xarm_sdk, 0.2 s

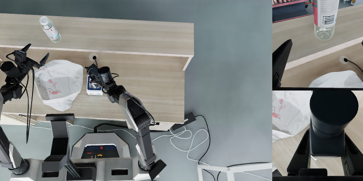R 428 -71 264, 61 55 -57, 67 -74 -1, 36. L 531 198 349, 87 -48 -13, -49 -87 0, 105. Camera -12 -284 1489, 27 -1 -96, -3 -100 0
right.set_servo_cartesian([428.3, -70.6, 264.4, -179.0, -55.3, 41.1])
right.set_gripper_position(291)
left.set_servo_cartesian([530.9, 198.2, 348.6, 179.2, -82.2, -28.3])
left.set_gripper_position(841)

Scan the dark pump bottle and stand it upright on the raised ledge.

right.set_servo_cartesian([449.2, -98.2, 336.4, -180.2, -57.4, 36.7])
right.set_gripper_position(0)
left.set_servo_cartesian([531.0, 198.2, 348.5, 179.2, -82.2, -28.3])
left.set_gripper_position(850)
